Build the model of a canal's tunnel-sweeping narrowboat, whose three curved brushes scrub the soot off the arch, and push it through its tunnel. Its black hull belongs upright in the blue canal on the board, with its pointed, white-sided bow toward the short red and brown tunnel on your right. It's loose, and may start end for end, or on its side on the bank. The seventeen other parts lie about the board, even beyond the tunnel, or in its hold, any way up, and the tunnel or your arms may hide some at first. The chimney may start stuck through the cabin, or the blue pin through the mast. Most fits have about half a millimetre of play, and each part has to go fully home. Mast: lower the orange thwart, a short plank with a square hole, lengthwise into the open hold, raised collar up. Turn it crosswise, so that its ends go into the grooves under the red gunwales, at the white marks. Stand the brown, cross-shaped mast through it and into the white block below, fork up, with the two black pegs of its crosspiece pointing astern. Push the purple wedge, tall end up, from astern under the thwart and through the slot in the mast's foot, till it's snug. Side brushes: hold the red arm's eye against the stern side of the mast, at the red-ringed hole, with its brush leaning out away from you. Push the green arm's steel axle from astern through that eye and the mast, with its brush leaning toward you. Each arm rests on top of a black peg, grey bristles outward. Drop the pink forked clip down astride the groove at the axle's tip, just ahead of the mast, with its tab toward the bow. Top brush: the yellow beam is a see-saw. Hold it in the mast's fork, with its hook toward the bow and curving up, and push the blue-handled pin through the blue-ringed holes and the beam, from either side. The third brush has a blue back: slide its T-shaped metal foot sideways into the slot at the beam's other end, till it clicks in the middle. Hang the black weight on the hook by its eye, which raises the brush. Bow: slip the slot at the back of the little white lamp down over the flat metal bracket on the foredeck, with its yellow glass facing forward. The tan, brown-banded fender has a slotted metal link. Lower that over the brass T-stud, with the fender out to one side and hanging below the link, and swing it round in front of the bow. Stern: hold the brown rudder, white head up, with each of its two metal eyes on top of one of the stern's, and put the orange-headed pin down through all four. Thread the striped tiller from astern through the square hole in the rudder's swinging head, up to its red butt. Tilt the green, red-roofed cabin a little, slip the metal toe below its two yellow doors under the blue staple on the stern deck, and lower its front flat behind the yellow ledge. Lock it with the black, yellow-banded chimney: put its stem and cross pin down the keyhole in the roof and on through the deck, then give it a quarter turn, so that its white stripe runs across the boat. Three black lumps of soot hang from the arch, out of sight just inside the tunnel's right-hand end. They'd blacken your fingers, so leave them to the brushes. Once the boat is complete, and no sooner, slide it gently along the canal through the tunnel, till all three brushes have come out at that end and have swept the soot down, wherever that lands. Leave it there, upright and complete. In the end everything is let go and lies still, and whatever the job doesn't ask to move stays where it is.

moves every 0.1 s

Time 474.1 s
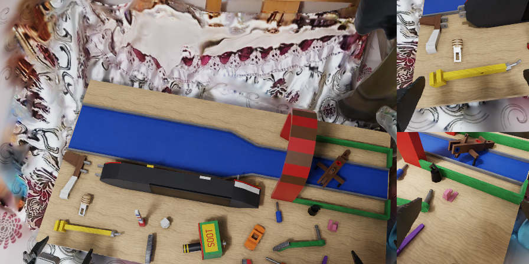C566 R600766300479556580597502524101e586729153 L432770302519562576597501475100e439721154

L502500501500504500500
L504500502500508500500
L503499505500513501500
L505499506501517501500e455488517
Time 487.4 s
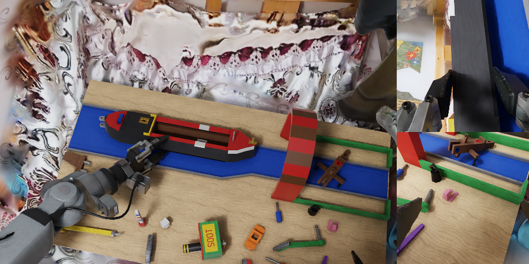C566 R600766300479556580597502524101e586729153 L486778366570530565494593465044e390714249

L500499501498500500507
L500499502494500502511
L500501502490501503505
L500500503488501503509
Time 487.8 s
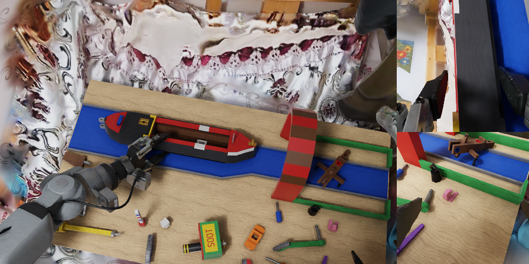C566 R600766300479556580597502524101e586729153 L486779366569538561492589455056e390713251

L499502504487500504506
L499503504487500504507
L499504505487500504500
L499505503488500503500
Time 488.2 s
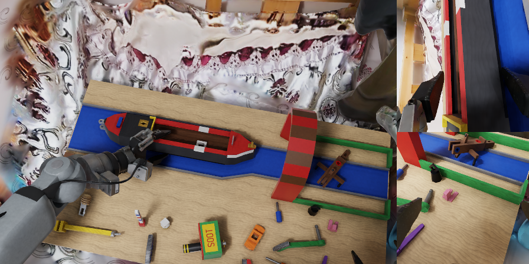C566 R600766300479556580597502524101e586729153 L487780367568552552488578438064e391712255

L498504502490500503500
L497504499494500502500
L497503497497499501500
L496504493
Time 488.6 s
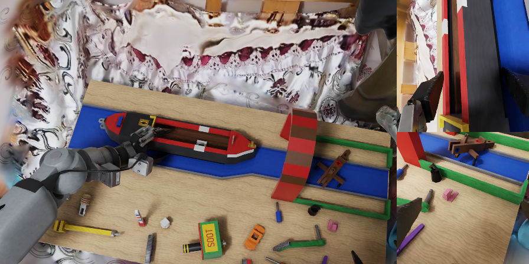C566 R600766300479556580597502524101e586729153 L487780367567556549488573433064e391711257

L496504491
L496504490
L496502490
L491501489
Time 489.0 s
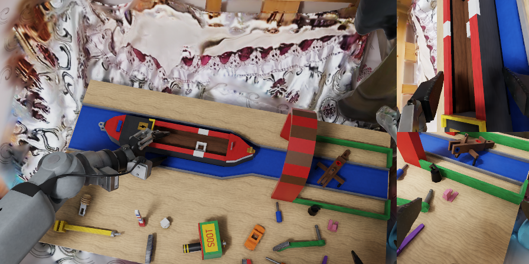C566 R600766300479556580597502524101e586729153 L486779365567556549488574433064e390709254

L487499489e494496488
L484496488e492494487
L484495487
L486498489
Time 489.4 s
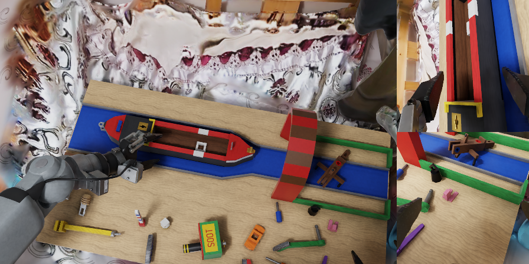C566 R600766300479556580597502524101e586729153 L481775362567555549488574433064e387707250

L489500491
L493504493
L495506495
L497507495
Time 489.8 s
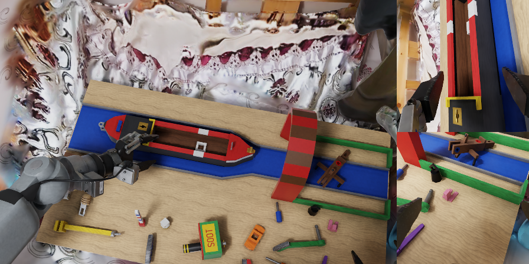C566 R600766300479556580597502524101e586729153 L480774361567555549488574433064e386705249

L497507495
L497507496
L498505497
L498503498
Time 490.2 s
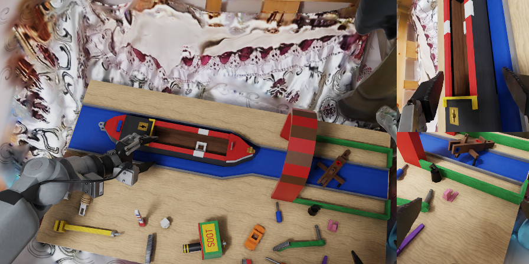C566 R600766300479556580597502524101e586729153 L479775360567556549488573433064e386705248

L499503499
L500502499
hold
hold
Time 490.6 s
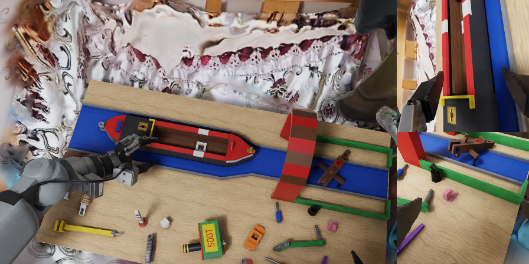C566 R600766300479556580597502524101e586729153 L479775360566557549487573432064e386704248

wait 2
L500492496498501504500
L501485492497502507500
L504468486497505511495
L505462478496506514495
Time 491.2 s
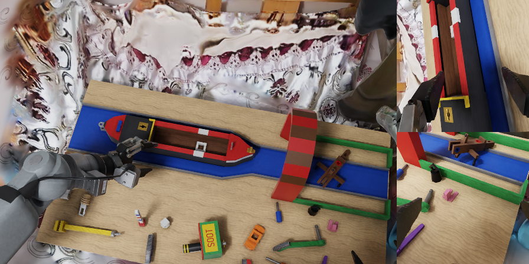C566 R600766300479556580597502524101e586729153 L479771353559569541475564427062e385701249

L508457473496507515485
L509462468496507515487
L509469468496507514480
L508475468496506514486
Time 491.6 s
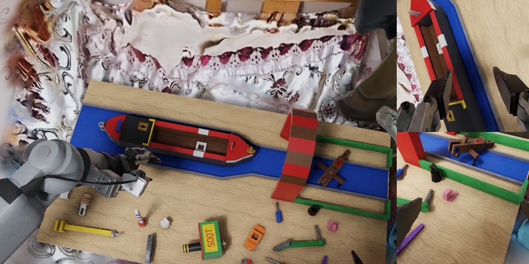C566 R600766300479556580597502524101e586729153 L480760340545584529456549425042e384696251

L508483479498504509491
L509488477498505510491e506505513
L505493469495506514493e509505520
L510491479498505508495
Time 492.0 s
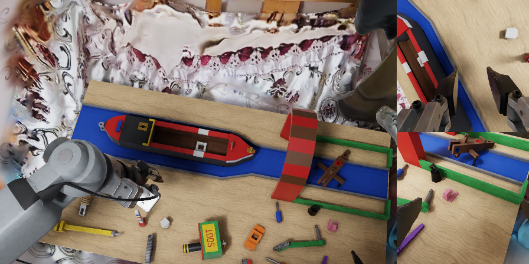C566 R600766300479556580597502524101e586729153 L483757329532592521444536425032e387697258

L507499482498505509500
L503509473494505514500
L508517472494507515500
L506522478495507514500e518493533
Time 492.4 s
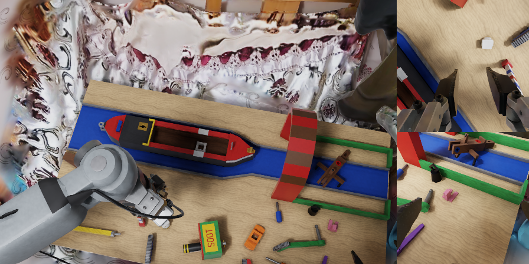C566 R600766300479556580597502524101e586729153 L484762319516598512434519427031e392698267

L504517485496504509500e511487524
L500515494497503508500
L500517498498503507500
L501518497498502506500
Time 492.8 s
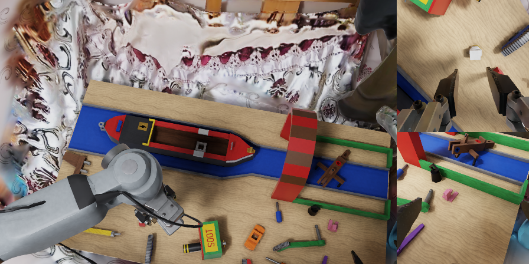C566 R600766300479556580597502524101e586729153 L485769316505600507429508430031e396696275

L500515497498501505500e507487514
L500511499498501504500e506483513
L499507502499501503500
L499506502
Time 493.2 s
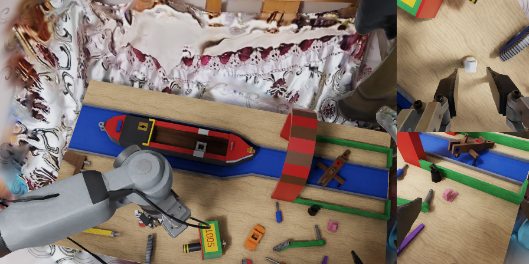C566 R600766300479556580597502524101e586729153 L485774315500600504428503431031e399692279

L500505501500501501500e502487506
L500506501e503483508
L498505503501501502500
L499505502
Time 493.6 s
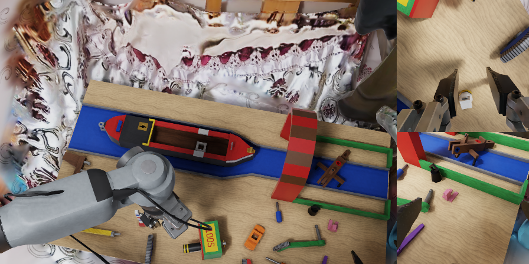C566 R600766300479556580597502524101e586729153 L485777315499600504427502431031e400688281

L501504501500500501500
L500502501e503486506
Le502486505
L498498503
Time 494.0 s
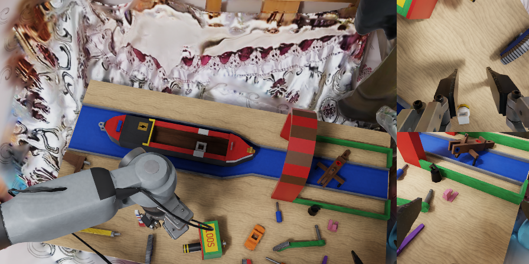C566 R600766300479556580597502524101e586729153 L485778315498600503427501431031e400686282

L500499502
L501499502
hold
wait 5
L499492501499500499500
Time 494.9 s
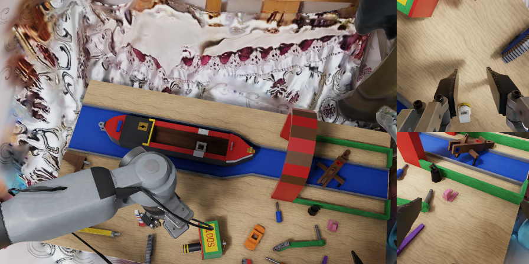C566 R600766300479556580597502524101e586729153 L485777315498600503427501432031e400685282

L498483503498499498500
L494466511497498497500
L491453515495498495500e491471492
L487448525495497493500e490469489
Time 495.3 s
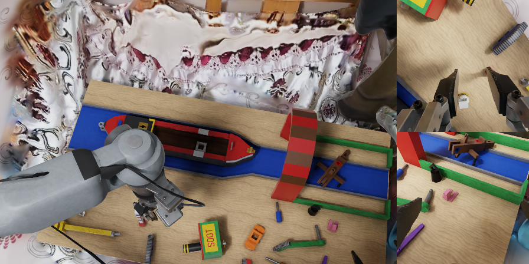C566 R600766300479556580597502524101e586729153 L483763317505600495428500431031e398679280

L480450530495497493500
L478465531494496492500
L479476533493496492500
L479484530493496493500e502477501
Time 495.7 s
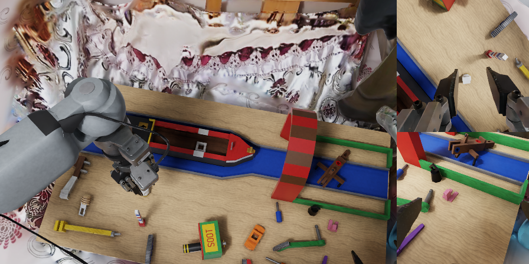C566 R600766300479556580597502524101e586729153 L476750327517597485430502429031e396673278

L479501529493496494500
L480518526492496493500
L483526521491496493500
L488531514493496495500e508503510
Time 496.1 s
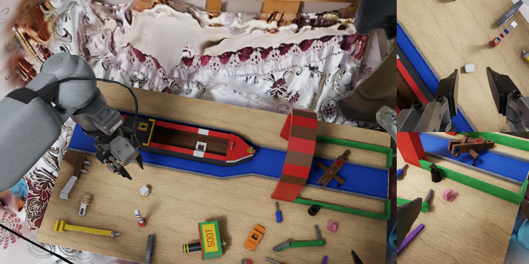C566 R600766300479556580597502524101e586729153 L470755337528593477433502426031e399673281

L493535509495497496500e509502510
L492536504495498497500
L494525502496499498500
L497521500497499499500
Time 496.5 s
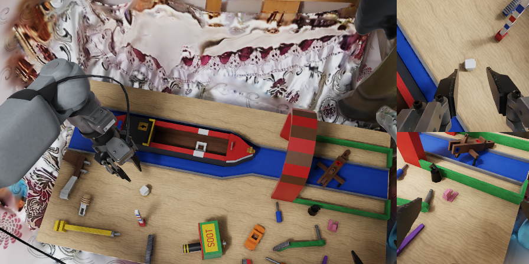C566 R600766300479556580597502524101e586729153 L468767339533590472434501425031e401675284

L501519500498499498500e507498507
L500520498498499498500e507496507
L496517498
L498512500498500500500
